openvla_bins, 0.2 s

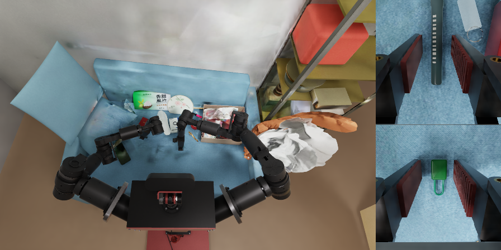R -51 157 1574, -4 44 90, -1 -90 44, 35. L -339 76 1600, -40 31 86, 26 -87 43, 32. Camera 1491, 2 -46 -89

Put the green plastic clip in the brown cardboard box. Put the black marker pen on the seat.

128 128 130 130 129 130 109 128 130 131 128 128 128 94
